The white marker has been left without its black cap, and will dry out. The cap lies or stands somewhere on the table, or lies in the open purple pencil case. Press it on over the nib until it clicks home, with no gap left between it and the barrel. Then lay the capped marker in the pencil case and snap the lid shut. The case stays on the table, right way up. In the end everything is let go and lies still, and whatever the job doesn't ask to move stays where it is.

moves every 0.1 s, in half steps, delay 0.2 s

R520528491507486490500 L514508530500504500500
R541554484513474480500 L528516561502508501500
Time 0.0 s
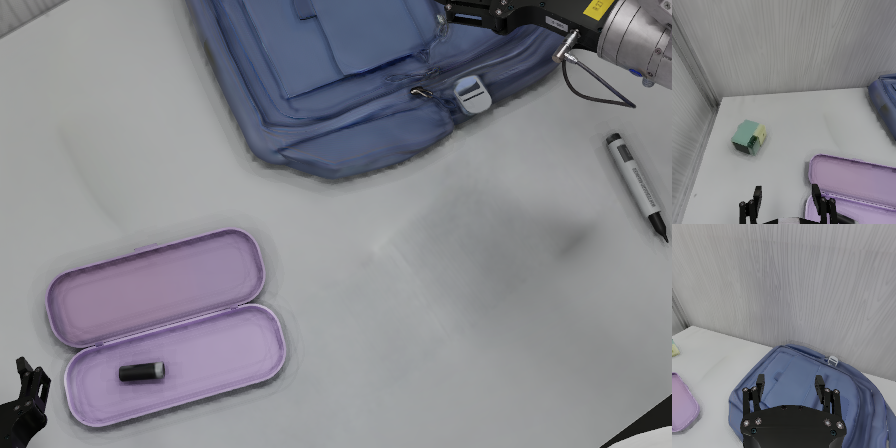C573 R527676362421525557558499581070e607701263 L423713275462562569588499548069e471698162

R563582484516468472500 L543522592502516501500
R567588481518466469500 L550526604499520502500e455498566
R569588482518464469500 L553526613494526506500e441490576
R565582480518464469500 L552526612491530511500
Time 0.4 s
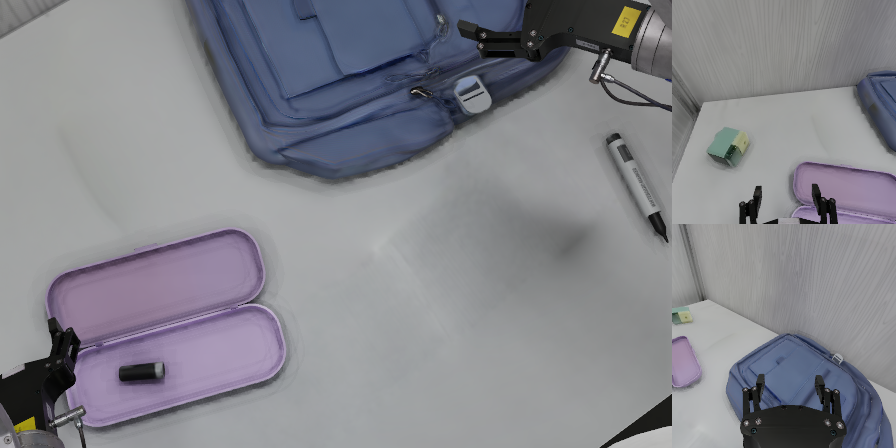C573 R536688358414531541536480591070e618696262 L431717291469561573592499540069e467698170

R563576484518464469500 L549520605486536515500
R561572482518464469500e562440526 L549518598480540516500
R560566484520464470500e563432531 L536510578477540516500
R556568479519462467500 L528506561476540518500e422428580
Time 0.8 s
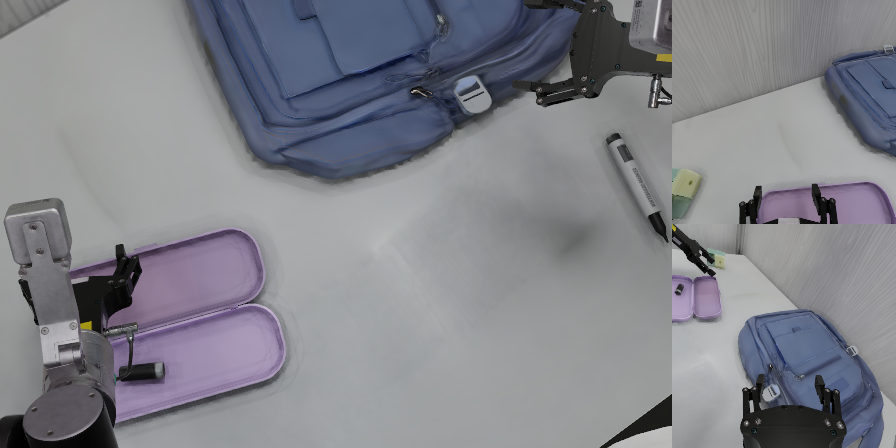C573 R548703354414545523505462592070e630687265 L442724311482568572598510515069e455693187

R554564480518462469500 L516502541475540520500e423416572
R549556484518462469500e537436538 L508500529473540520500
R547550485518462469500e538426541 L502498518473538520500
R550552482518460469500 L501496513473536520500
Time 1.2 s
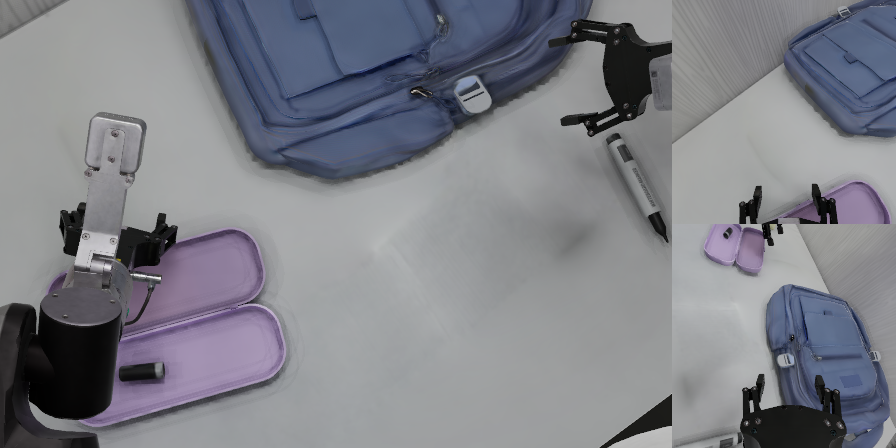C573 R558715350421560508471451583070e638676271 L449726320495579561597520483069e442679202

R547546483520462470500 L499494502473536520500
R543540485520462470500e518440531 L499492497472538518500
R540534486518462471500e519432534 L495492490472538518500e483396556
R544536483518460469500 L493492486472538518500
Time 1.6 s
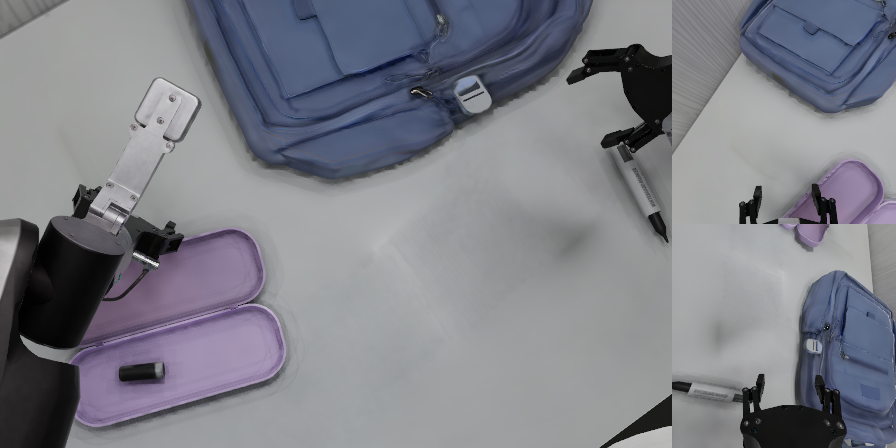C573 R567723347434575498440450562070e642665277 L451727320500590544585523453069e435661214

R539530484518462469500 L492492476472538518500
R530522486518462471500 L492492471472538518500
R529518485518460471500e504466517 L493496462470538517500
R530516486518460471500e505464515 L492496457471538515500
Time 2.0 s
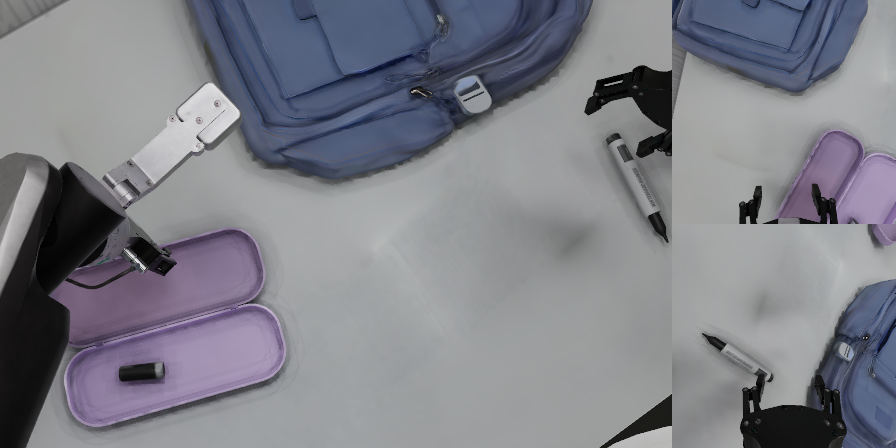C573 R576730345454589494416459536070e644657282 L451726314501597524566518427069e434644224

R528512487520460470500 L493500445472540513500
R524508489520462473500 L492502435474540511500
R521502490520460473500 L498510415477540509500
R520500491518460471500e503474509 L501516403482540505500
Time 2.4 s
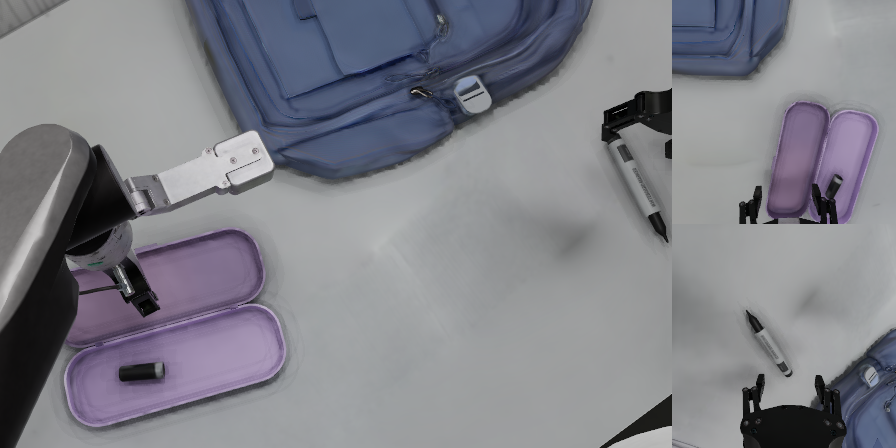C573 R582733343476597498403476505070e645652284 L451727303496600504541505409069e435635227

R517496492518460471500e502468511 L501522410492530502500e471470460
R518496490518460471500 L503522428501518498500e473476457
R511498490511478483500 L500512460501508498500
R502498494502494497500 L498504484
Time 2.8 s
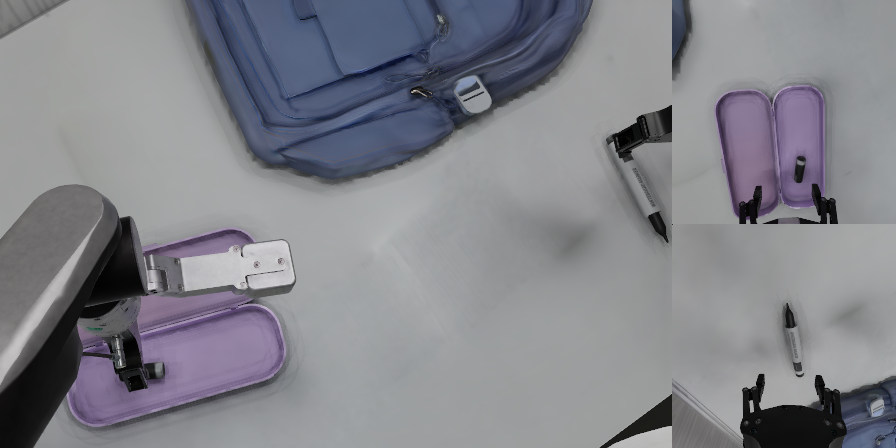C573 R587732342496600508403498475070e645649285 L452731286495600500520501402069e432630222

hold
hold
hold
hold
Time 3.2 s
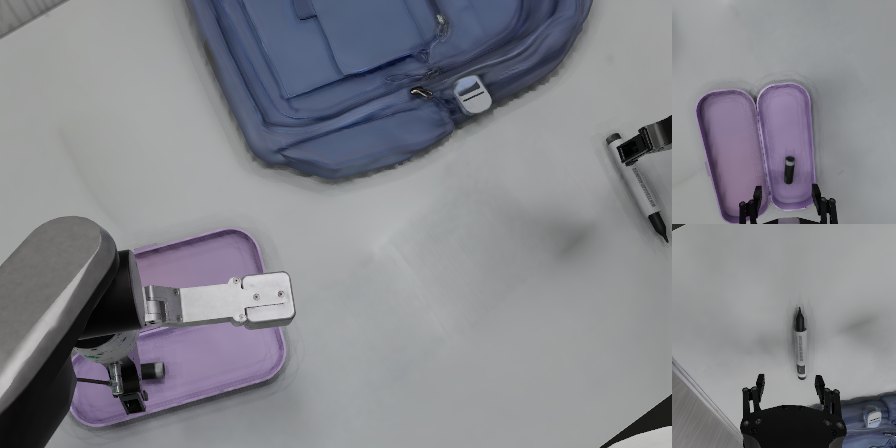C573 R587732341498600509404500473070e645648285 L452731284495600499519500402069e430630219

R483522489500502500475 L494524491500500500474
R467542477500502500475 L488548482500498500474
R474548478498500499482 L490556482499498502483
R489546491 L497548491
R500536500 L501534498
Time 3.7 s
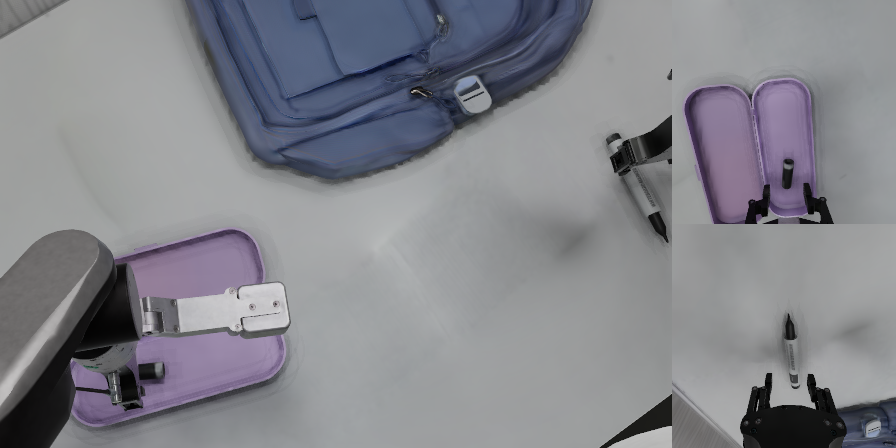C573 R583739338497600509403499474046e644647288 L450738282495600499520500402044e430632219

R500526500 L501526498
R499516502 L500518500
R501512503 L500516500
R501506503 L500508500
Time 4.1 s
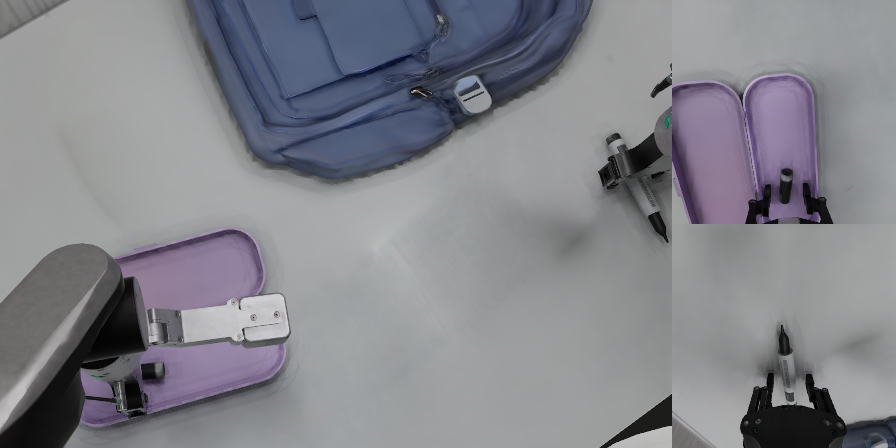C573 R582745338497600509403500474045e642645292 L450744282495600499520500402044e430636220

L500504500
hold
hold
R500500500500500500460 L499502502500500500460
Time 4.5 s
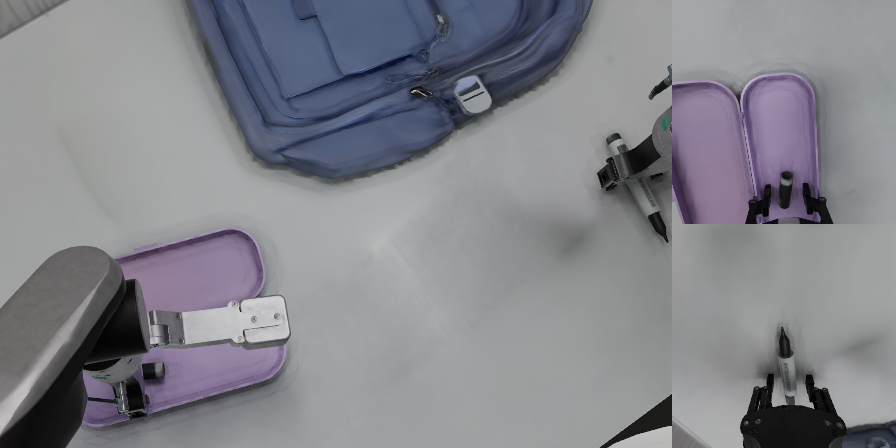C573 R582745338498600509403500474045e642644293 L450745282495600499520500402044e431636220

R500500500500500500460 L500502504500500500460
R500500500500500500468 L501500503500500500468
R500500500500500500484 L502500501500500500484
R500500500500500500484 L500500500500500500484
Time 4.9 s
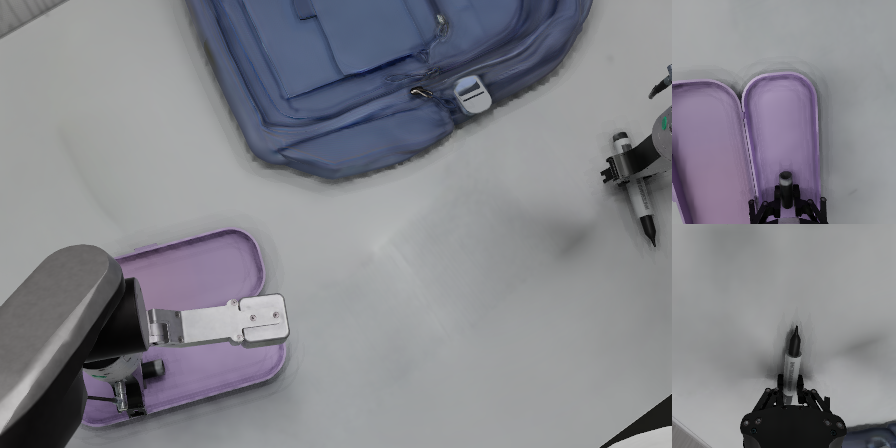C573 R582745338498600509403500474017e642644292 L450745282495600499520500402017e431637220

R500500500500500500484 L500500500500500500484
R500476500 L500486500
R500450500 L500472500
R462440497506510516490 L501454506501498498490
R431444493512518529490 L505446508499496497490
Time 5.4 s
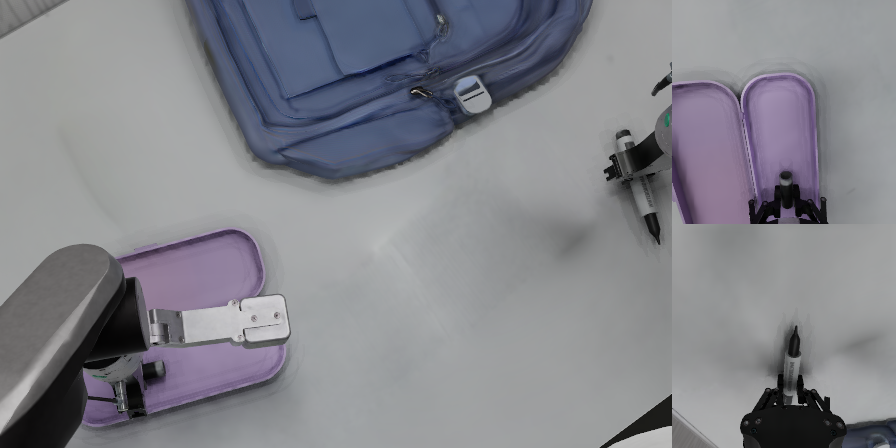C573 R583741338498600508403501474017e643646290 L450743282495600499520500402017e430635220

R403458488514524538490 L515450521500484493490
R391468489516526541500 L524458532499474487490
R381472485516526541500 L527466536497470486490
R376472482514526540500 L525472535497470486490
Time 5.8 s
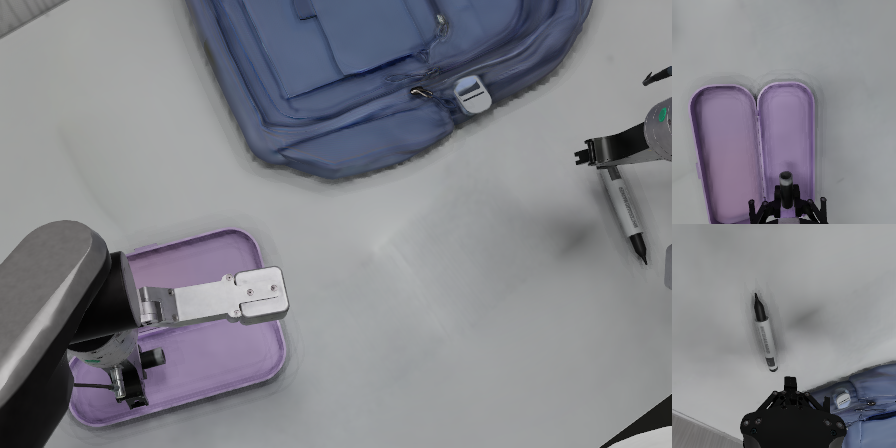C573 R565732337477595521403479489000e645652283 L453733285500600497530497405017e430632220

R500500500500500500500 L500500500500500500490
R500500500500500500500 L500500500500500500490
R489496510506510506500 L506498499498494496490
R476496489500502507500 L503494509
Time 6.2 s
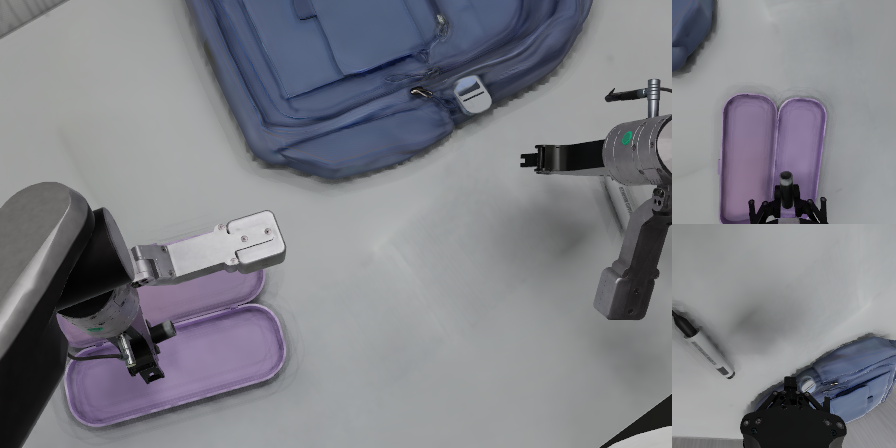C573 R556730338469590529405468497000e645656282 L455731287505600496538494408017e432632222

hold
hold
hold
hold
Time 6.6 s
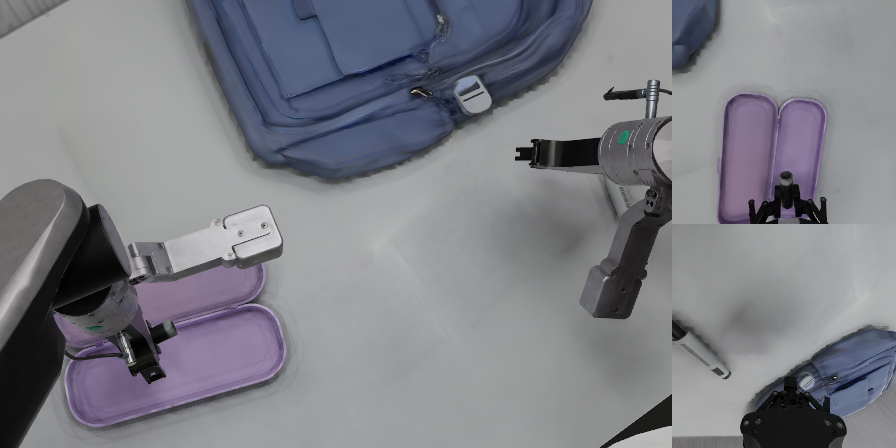C573 R553729336466589530406465498000e645655282 L455730288506600496540494409017e432632222

R525502495493490488540
R551506490485480476540
R567506496483476470540
R569506497483476470522
R569506497482476469510
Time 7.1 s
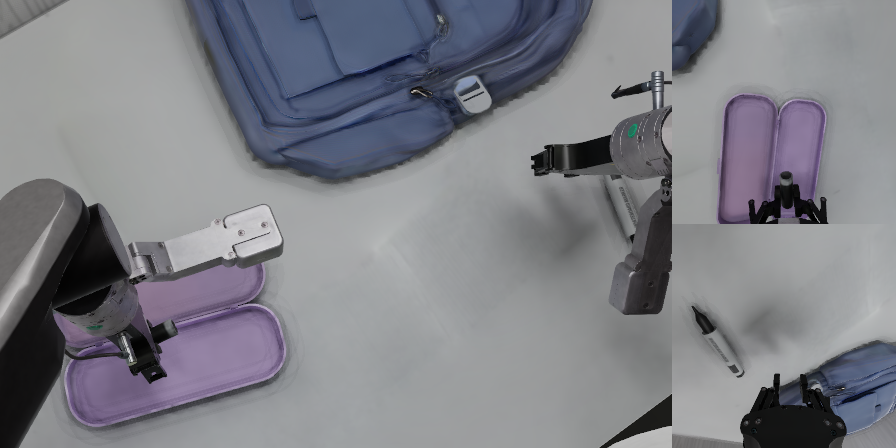C573 R561730334476595517403477489040e644652285 L455730288506600496540494409017e432632222

R569506497482476469500
R563504498484478473500
R559504497485480476500
R533502500491488485500e490472522
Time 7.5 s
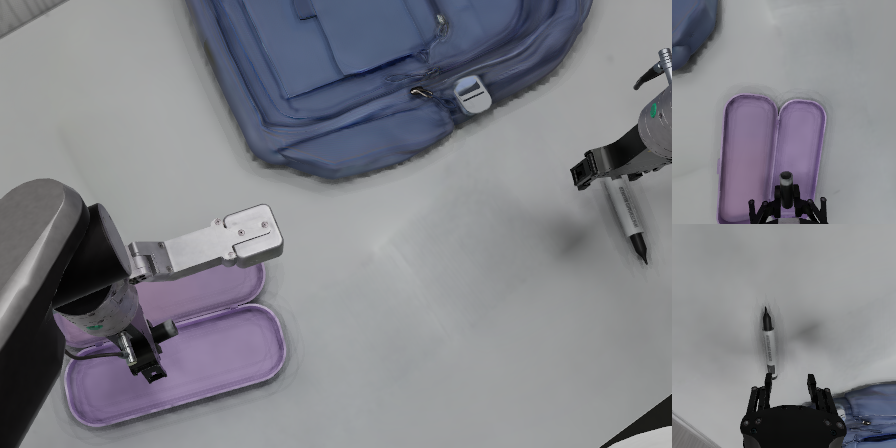C573 R575732332494600502403495475050e643645291 L455730288506600496540494409017e432632222

R511500502499496494500e495484511
hold
hold
hold
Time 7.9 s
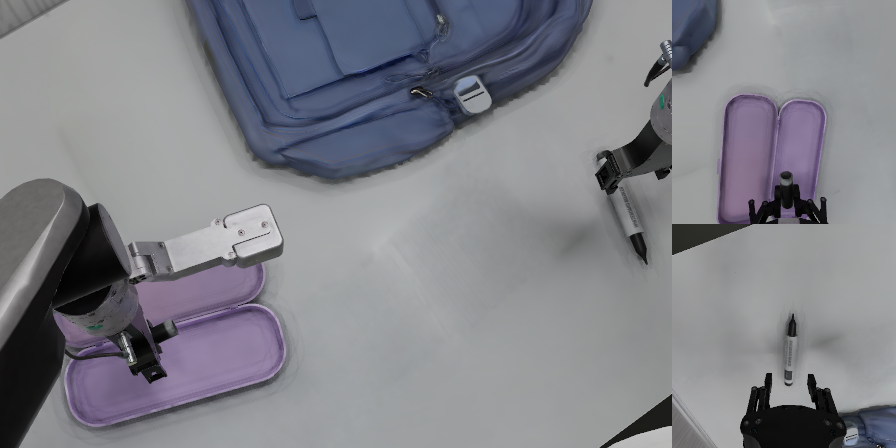C573 R579732332501600498405500470050e641641294 L455730288506600496540494409017e432632222

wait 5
R497528501500504500492
R494554501500506500492
R504558498499504497495
R508546498
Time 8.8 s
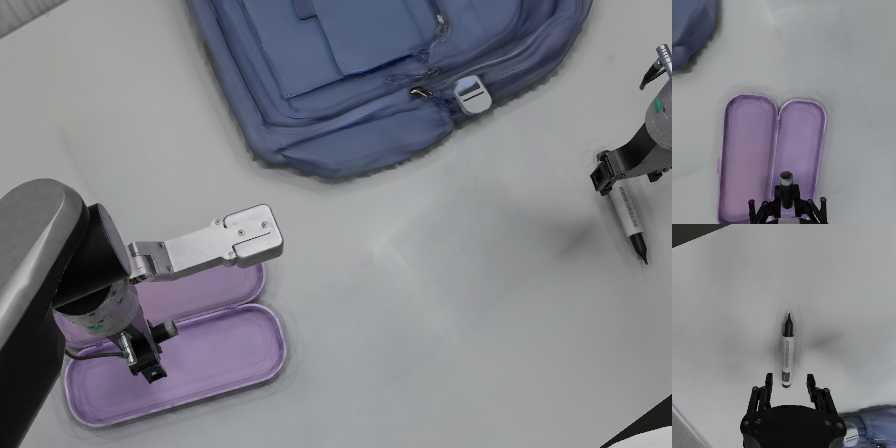C573 R577737333499600498404499472044e640640296 L455730288506600496540494409017e432632222

R507534497
R506526499
R506518499
R507514500
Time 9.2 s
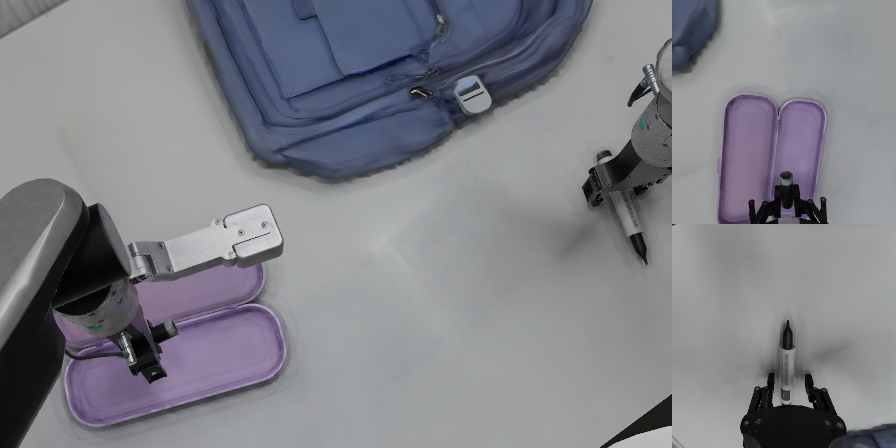C573 R577744333500600499404499473043e636635302 L455730288506600496540494409017e432632222

R504508500
R504504500
hold
hold
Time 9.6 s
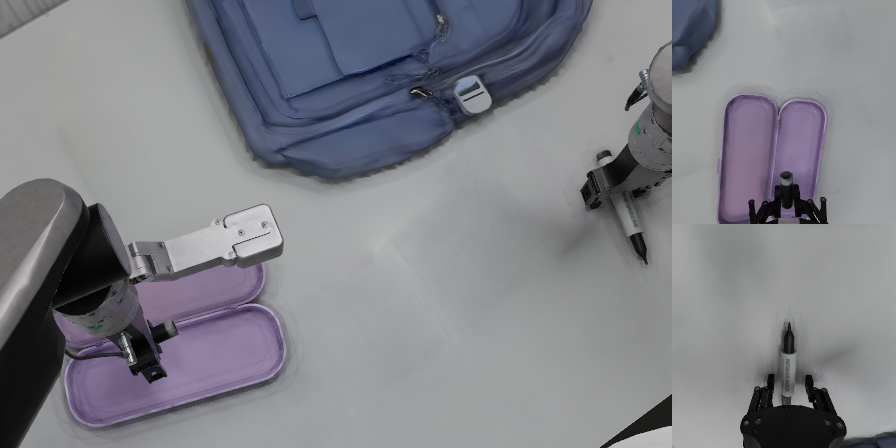C573 R578746333500600498404500473043e634634303 L455730288506600496540494409016e432632222

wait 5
R500500500498500499460
R500500500498500499460
R500500500500498500470
R501500498500500500484
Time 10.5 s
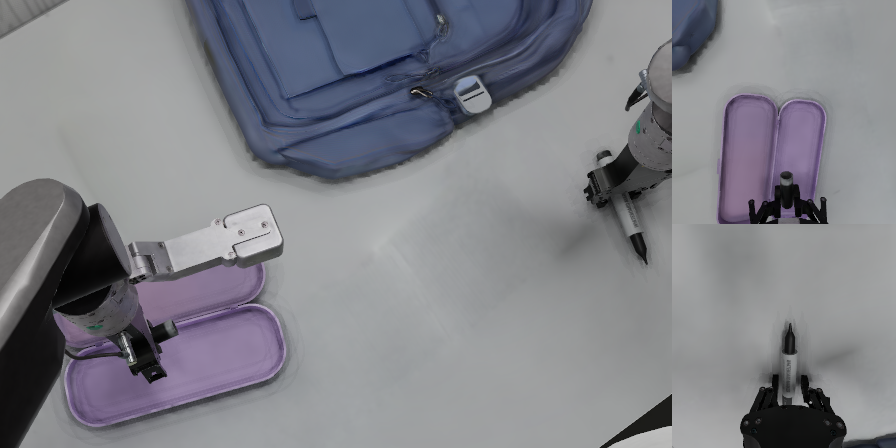C573 R578746333501600498404500473017e634634304 L455730288506600496540494409016e432632222

R499500497499500502484
R498500499499500502484
hold
hold
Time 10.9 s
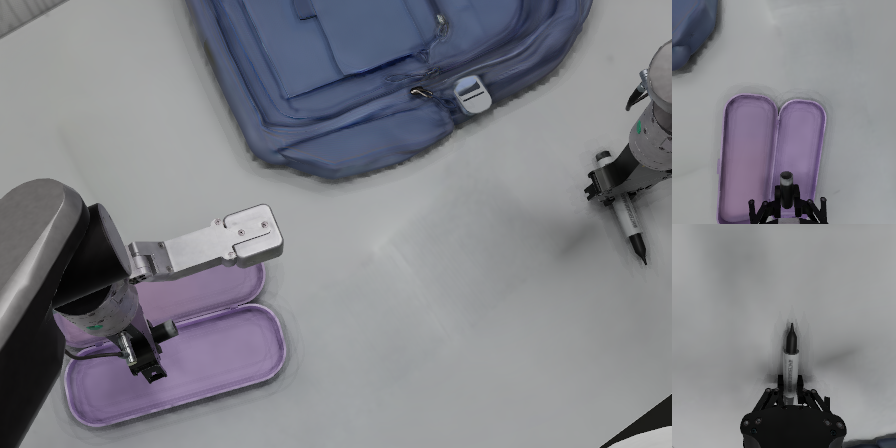C573 R578746333501600498404500472017e635634303 L455730288506600496540494409016e432632222

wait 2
R500474500 L499494502499496502490
R500446500 L498490506499490502490
R481442504506516516490 L498486511500488500490
R470454507510530528490 L495484511500486500490
R454472497512538534490 L495484511499484502490e508482510
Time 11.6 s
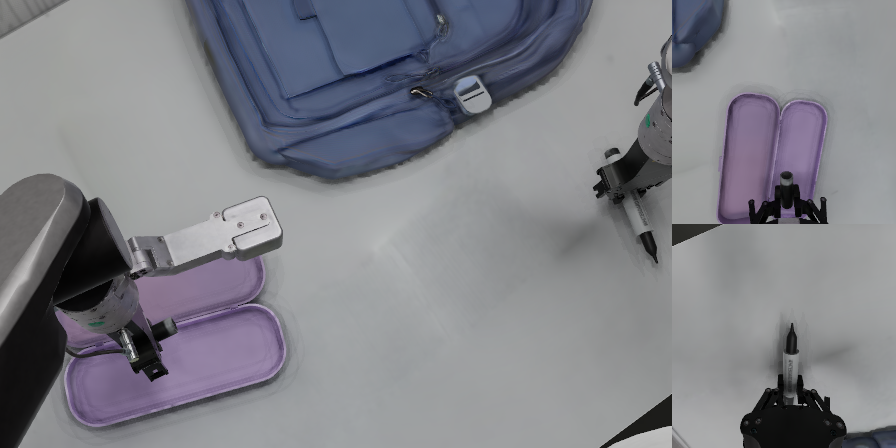C573 R578738332498600499403498475017e640640296 L455729289506600496545493411016e432632223

R443482496512542536490 L495484511497484501490e509480513
R417482492511540535490 L491484511498486503490
R401480491511540535490 L492484509499486502490
R381476485512536534490 L495484511499486502490
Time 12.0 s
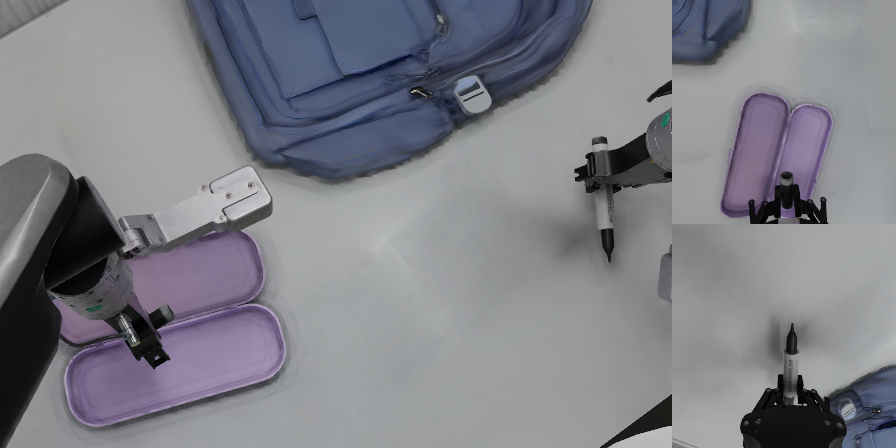C573 R567734332476596511403475504017e645652283 L455726291506600495555492417016e433630224

R372476481510534533490 L495484511499484502490
R364472481510528528490 L497486512497484501490
R366472487510526525490e447530571 L497486512498484499490e511482512
R362466489511522524490e429586544 L499486513500486500490e513478513
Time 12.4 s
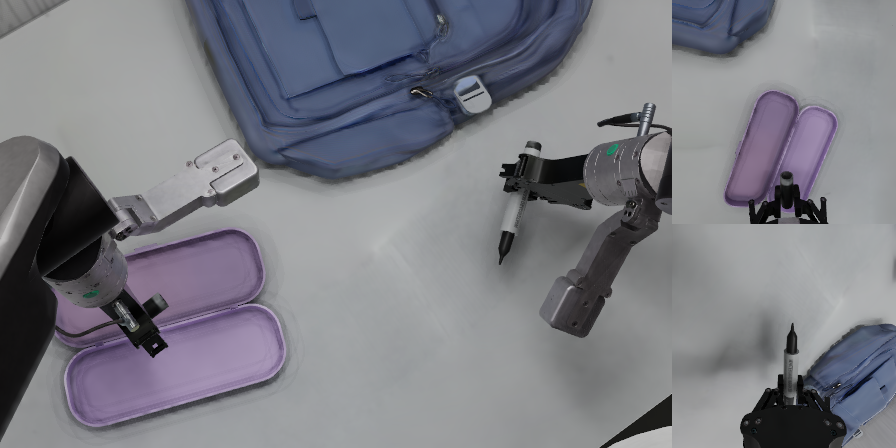C573 R542731328460588526415454527017e641659285 L454723293507600494563491423016e434629226

R355462492511522524490 L493486515500488504490
R346462484507520526490 L500492514498492503490
R349464483505520525490 L507496514499496502490
R354468482505520525490 L511498512
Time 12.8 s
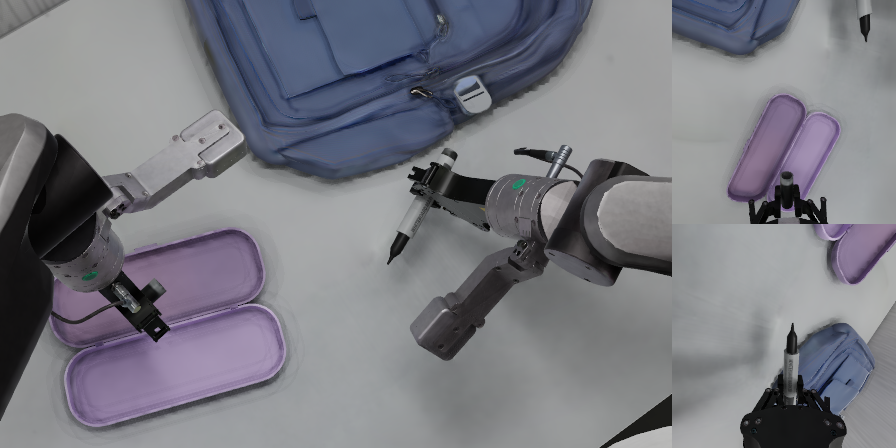C573 R517726326455580539428441536017e625676292 L454721295507600493570490429016e436627228

R355468480505518522490 L510498511
R373474480504514517490e375542512 L508498510e513486513
R387476484502512516490e389524514 L509498508e513484513
R418480490502508511490 L499498509
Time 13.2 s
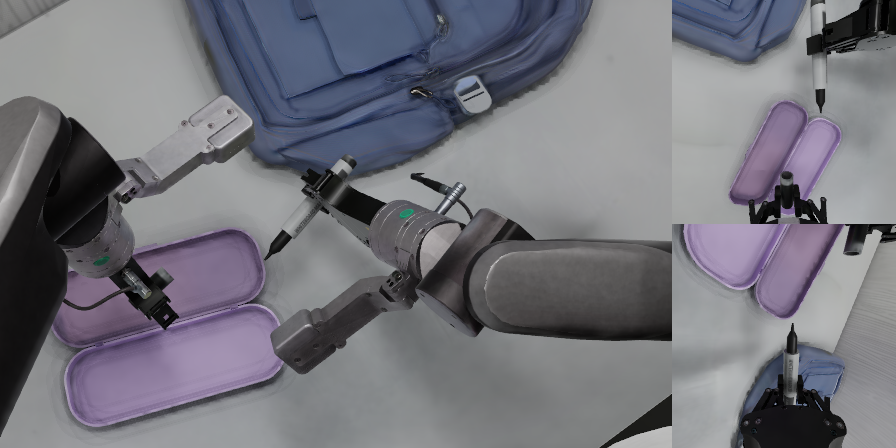C573 R490721323450572549443431544017e602692292 L457721298508599493570489430016e439626231

R441486493503506507490 L502500508
R469492497
R488496497
hold
